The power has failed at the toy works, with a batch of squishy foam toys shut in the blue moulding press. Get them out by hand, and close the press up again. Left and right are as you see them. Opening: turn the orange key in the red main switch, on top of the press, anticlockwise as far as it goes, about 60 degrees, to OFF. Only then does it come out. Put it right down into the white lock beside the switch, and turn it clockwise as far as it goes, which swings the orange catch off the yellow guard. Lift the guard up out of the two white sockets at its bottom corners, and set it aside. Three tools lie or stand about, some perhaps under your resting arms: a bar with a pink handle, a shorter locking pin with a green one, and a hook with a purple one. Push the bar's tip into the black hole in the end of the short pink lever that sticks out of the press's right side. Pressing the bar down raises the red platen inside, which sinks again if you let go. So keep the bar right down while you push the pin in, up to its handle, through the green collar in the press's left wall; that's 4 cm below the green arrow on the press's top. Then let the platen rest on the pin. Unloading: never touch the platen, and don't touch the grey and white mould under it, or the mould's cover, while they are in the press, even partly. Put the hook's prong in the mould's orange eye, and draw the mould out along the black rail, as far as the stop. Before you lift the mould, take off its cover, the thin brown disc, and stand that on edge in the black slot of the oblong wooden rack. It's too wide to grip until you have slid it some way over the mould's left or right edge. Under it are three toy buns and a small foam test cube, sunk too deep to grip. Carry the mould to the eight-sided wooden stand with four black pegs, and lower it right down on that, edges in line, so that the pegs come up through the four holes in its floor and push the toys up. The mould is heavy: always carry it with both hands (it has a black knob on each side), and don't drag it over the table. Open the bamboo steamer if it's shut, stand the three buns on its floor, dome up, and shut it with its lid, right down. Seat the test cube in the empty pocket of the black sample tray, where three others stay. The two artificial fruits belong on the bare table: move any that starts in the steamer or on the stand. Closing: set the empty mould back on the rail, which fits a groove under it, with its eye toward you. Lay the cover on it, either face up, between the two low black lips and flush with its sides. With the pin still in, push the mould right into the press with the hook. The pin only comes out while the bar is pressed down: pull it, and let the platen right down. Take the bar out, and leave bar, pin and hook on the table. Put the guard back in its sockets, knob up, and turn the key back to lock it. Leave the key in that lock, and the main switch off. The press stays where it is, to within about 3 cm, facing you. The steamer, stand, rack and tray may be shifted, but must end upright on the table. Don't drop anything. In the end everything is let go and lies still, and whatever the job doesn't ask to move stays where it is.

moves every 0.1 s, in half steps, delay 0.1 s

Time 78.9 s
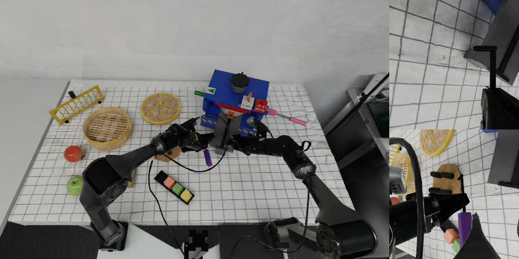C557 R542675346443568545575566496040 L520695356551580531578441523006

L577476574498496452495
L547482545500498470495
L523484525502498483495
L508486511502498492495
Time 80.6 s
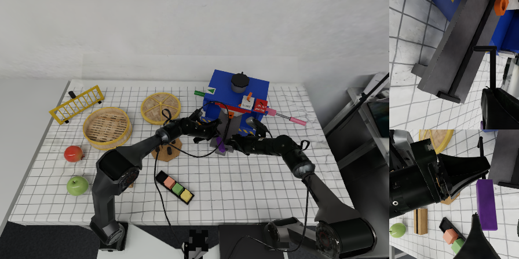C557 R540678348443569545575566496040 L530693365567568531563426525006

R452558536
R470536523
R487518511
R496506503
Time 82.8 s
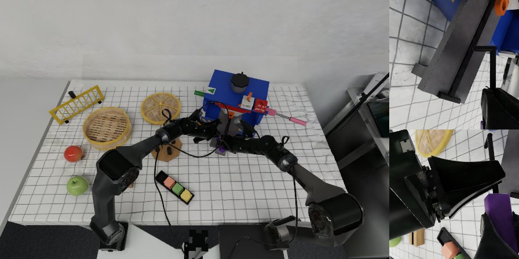C557 R534686353443568546575566495022 L530693366566568531563427525014

L472478501502502501521
R498494504 L444456503
R498494504 L421452488521502516500
R500494504 L413460468540504528500
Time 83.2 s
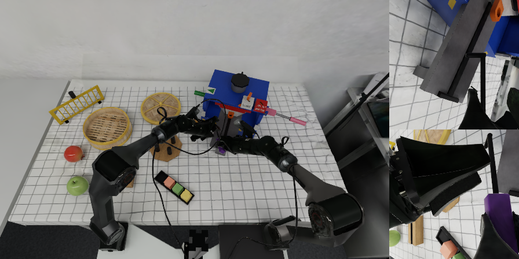C557 R534687352443569545575566495022 L523687367566567534562426525035

R500494504 L419480453556510536500
R498494504 L428492449566514537500
R522494514509492478490 L433494447571520533500
R547494522514484456490 L434492445571524528500
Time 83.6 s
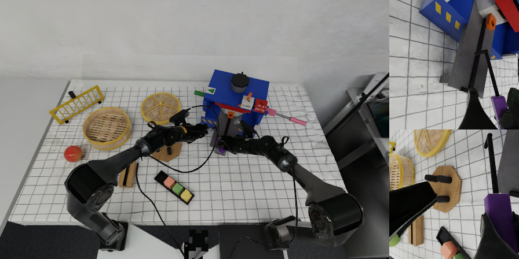C557 R534686353444569546576565497022 L509684360556565552577436497035

R570496530518478435490 L441490449565526523500
R583502532517478423490 L449488451559528517500
R590512544517478423490 L452488450553530512500
R591518554516480427490 L451488452547530509500
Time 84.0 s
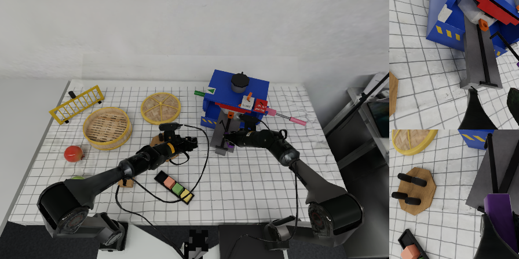C557 R546684359466580550594531514022 L499683352558551564580451467035

R561518539507486452490 L465492464533524506500
R542522545502494474490 L461490462536532505500
R533528558500498487490 L451490456545542508500
R523524546499500493490 L456490463554552510500
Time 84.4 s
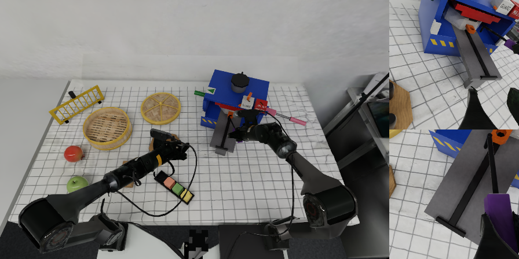C557 R553686367480584550597511522022 L491680349566538565575463445035

R515514528 L474490473555560511500
R507506513 L506486510550564508500
R504502509 L531490541545568510500
R503502508 L546492558539560507500
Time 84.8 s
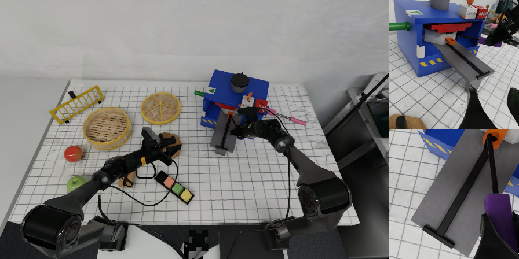C557 R555688369481584550597509522022 L489676353584524549553486416035

R503502508 L550492560535552502500
R502502505 L533500535522534500500
R502502505 L516504513511518501500
L504508497504508502500
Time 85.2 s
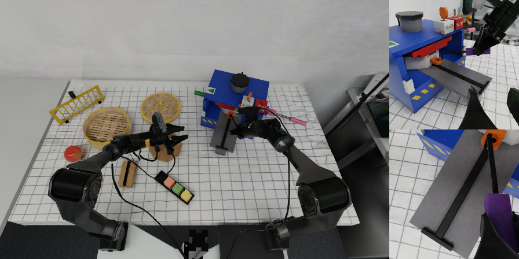C557 R555688370481584551597509522022 L496674361593518532533499406035

L501508494
L500508496
L500508496
L502508496
